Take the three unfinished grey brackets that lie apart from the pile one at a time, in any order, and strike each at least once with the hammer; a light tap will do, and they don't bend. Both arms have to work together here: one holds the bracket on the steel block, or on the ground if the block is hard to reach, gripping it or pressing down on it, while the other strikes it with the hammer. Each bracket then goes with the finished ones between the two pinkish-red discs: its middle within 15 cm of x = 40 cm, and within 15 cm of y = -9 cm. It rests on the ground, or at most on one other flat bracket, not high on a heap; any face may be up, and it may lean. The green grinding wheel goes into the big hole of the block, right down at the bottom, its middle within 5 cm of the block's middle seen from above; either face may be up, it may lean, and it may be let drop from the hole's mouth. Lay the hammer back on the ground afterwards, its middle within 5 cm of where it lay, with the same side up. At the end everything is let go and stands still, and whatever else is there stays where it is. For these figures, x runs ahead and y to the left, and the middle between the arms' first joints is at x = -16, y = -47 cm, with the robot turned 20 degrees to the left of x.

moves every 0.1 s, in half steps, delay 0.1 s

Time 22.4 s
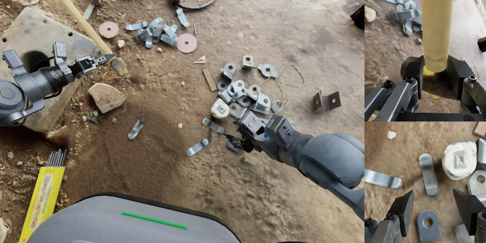C580 R536656273460586531563501578049e610537191 L445643327568542560559420490028e358539238

R501522504502488501500 L505476519479482472490e503512485
R502516500500492500500 L504478518487488480490
R500514502500490500500 L505478519490490482490
R497514503502488501500 L505478519485486479490
R499516502502490501500 L504480518483486479490
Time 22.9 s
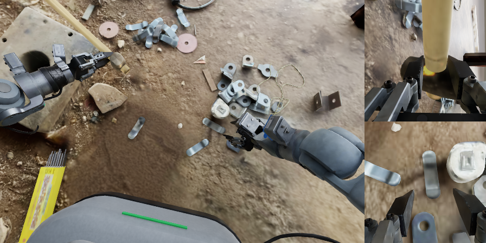C580 R536660273456585528554500584049e609539194 L446642327568542560542410515028e359541236

R502516500500492500500 L504478518487488480490
R500508502 L506476517497494486490
L507476519503498493490
L502478518
L503478520505498497490
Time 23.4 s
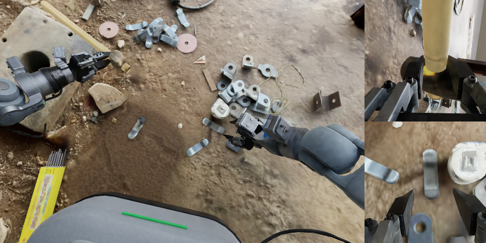C580 R536662274454585527550500586049e608540195 L446643327568542560533409526028e359542235

L503478520505498497490
L501478520505498497490
L501478520505498497490
L503478520505498497490
L503478520505498497490
L503478520505498497490
L503478520505498497490
L503478520505498497490
L504482516
L502488510
L503492505
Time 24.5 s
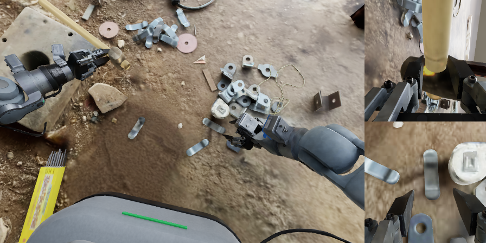C580 R536663274454585527550500587049e608540195 L446641329568540561532408525028e359542235

L503494503
L502494501
L500496502
L500496502
hold
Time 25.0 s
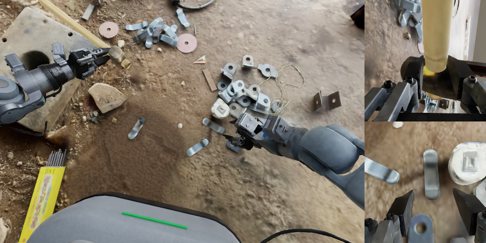C580 R536663274454585527550500587049e607541196 L446640329568540561531408525028e359542235

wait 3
R495524503
R489546507
R487558505
R491560504
R495546503
R499530502
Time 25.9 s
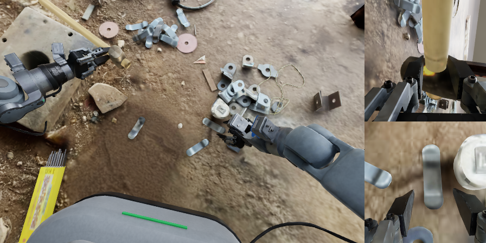C580 R532674275454585526550500587049e603547199 L446640329568540561531408525028e359542235

R502516501
R500510500
R498504499500500500460
R500502498500500500460
R501502496500500500463
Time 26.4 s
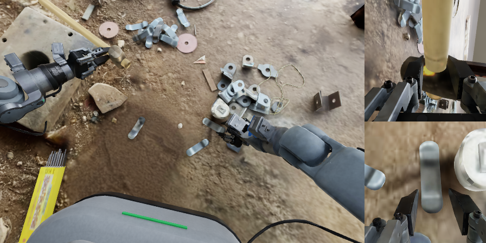C580 R532676276454585527550500587024e601549200 L446640329568540561531408525028e359542235

R503504497500500500478
R501504498500500500478
R503502497500500498478
R503480497
R503458497
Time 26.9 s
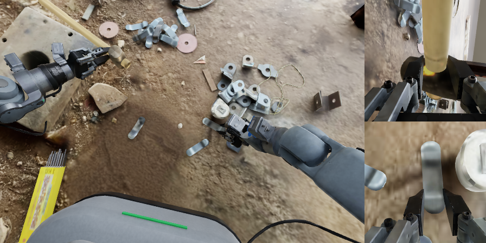C580 R532676276454585526550500587024e602549200 L446640329568540561531408525028e359542235

R498430500
R493414506
R491440506e516478480
R493474506e503498487
R496496499
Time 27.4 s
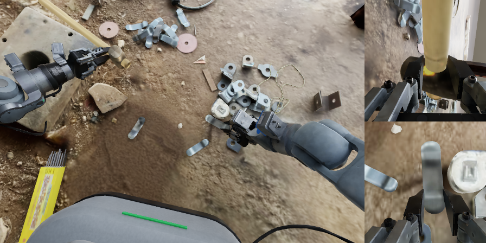C580 R533663276455585527550499587024e606542197 L446640329568540561531408525028e359542235

hold
hold
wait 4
R486504511500502500490 L514504497
R473506523500504500490 L526508496498500499490
R457508537500508502490 L547514489495500495490
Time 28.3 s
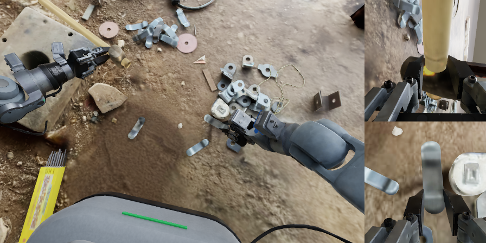C580 R530663277455585527550500586024e605544197 L447640330568540562531408525028e359542235

R455510546500510502490 L558514484494502493490
R453512546500508500490 L563518481497502495490
R455510546500508500490 L563520481497502495490
R455510546502510500490 L563522481495500495490
R455512546502510500490 L561522481495500495490
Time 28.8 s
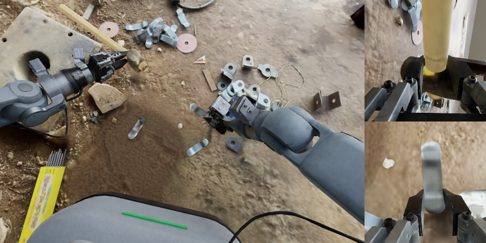C580 R518665287456585530557500582024e597553203 L461643327570538560526407527028e364549235

R453512544500510500490 L561520481495502495490
R453512544498510500490 L563522481495502495490e533540490
R457516545500508500490 L561522481495500495490e534540486
R463522542500508500490 L561522479494500493490
R480532527 L558524478495502495490
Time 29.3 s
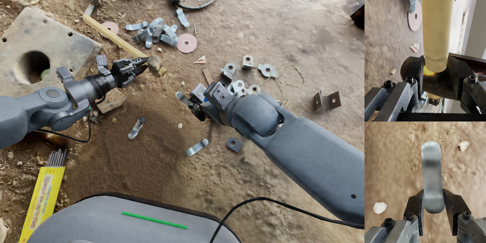C580 R504669298458584534563500578024e587561210 L477647324572536559521407531028e373558234

R490538517 L556528476
R502536508 L555530473496502499490
R502528501 L554530469
R504520499 L544528471
R504514499 L535526473e527524483
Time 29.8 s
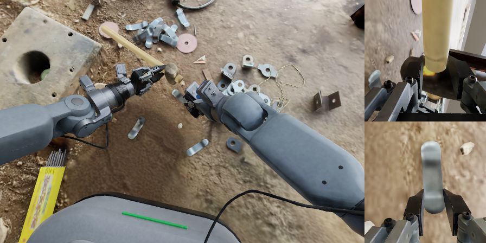C580 R503676301459585534564500577024e581565213 L489652319573536558519408533028e380565233

R502508500 L515544470504502507490e528524479
R503508497 L500566467509500512490
R503508495 L489580463514500523490
R505506495 L490582459515500529490
R505506495e506492509 L501522479506502515490
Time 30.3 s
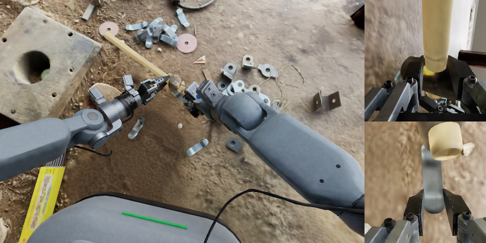C580 R502676301458584534564500577024e581565214 L489663316567537564531407521028e385569231

R505506495e507492511 L505482495492502502490
R505508495 L503456503491504496490
R505508495 L510458508497502495490
R505506495 L492470508e486492491
R505506495 L462488505e478488487
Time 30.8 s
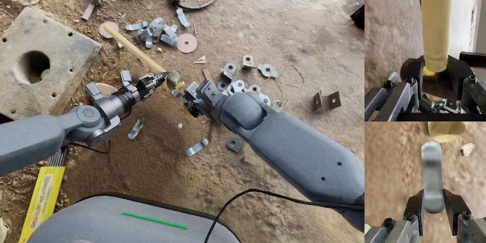C580 R502676302458584535564500577024e581564215 L488656318568539562530408524028e381566231

R503492503 L436498509
R503478512 L435498513
R499470531500504498490 L445494511
R495468548 L443496509
R490478562502506501490e485494543 L438498508
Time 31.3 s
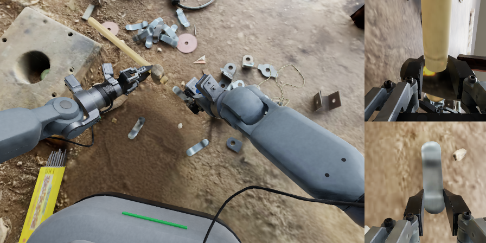C580 R502673305460585534565500576024e581563217 L473654322568539562531408524028e375562230

R492492570502506501490 L437498511
R498504568501506498490 L439498510
R497504566500506498490 L437498511e483486490
R499504564500506498490 L443480511e476480487
R503504563500506498490 L447462512
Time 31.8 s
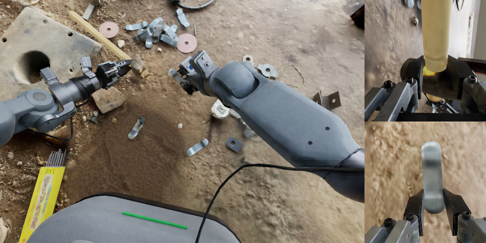C580 R499671321461585537568500573024e574563228 L458652326568540562531408524028e369556230

R502504545 L465462510
R502502543500506500490 L473460506
R502502545 L474464502
R498500544500504500490e476488537 L470466503
R503500530 L482480504
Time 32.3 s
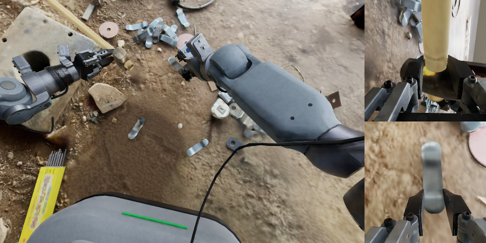C580 R497671332462585538571500570024e567563235 L447641330568540562531408524028e362548229

R506508525 L497496495
R504514524500502500490 L506506490
R502512524 L504506491
R505510521500504498490 L502506491
R506506515 L503506493
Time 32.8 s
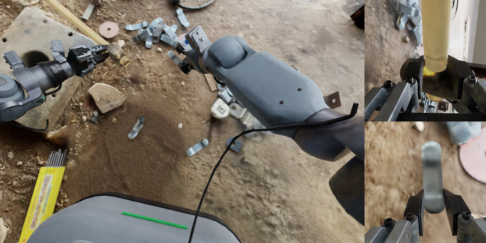C580 R497673338463585538572500569024e561561241 L446639331568539562531408524028e360546229

R503508512 L503506493
R505512511 L503506493
R505512511e488492517 L503506493
R504514509e490492517 L503506493
R506510507 L503506493
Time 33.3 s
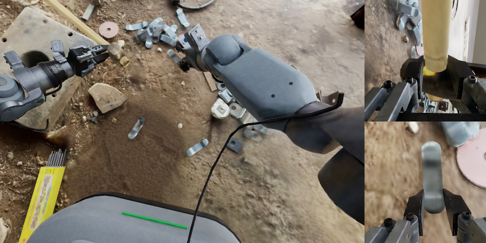C580 R497675341464585539573500568024e558561244 L446639331568539562531408524028e360546229

R505506503 L503504493
R504504501 L501504494
R504502501 L501504496
R506502499
R506502499
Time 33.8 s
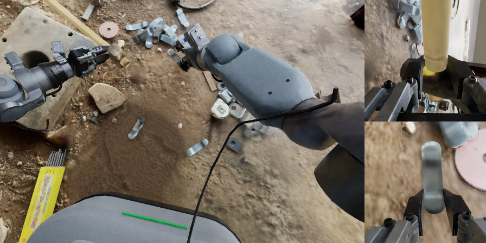C580 R496676341464585539573500569024e557560245 L446640330568540562531408525028e360546229

R504502499
R504502499
R504502499
R504502499
R504502499
R504502499
R504502499
R504502499
R504502499500500500514
R504502499500500500512
R502502500500500500510
R500502498
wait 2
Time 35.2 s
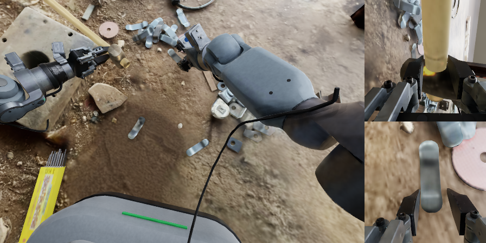C580 R497676342464585539573500568034e559560244 L446640330568540562531408525028e360546229

hold
R499480496
R498460492500498500500
R500432484502490501500
R495416472503482503500
R502424456503474503514
R501438444502468501514
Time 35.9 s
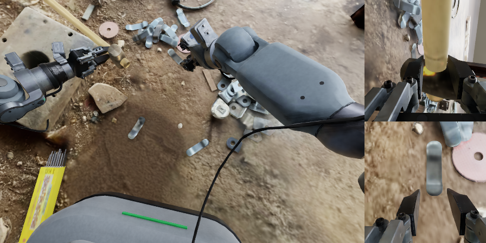C580 R500665336461585535567500574036e570557241 L446640330568540562531408525028e360546229

R506462437502466501510
R508478437502464501500
R511494434500466500500
R515498435500466500500
R513498435502466501500
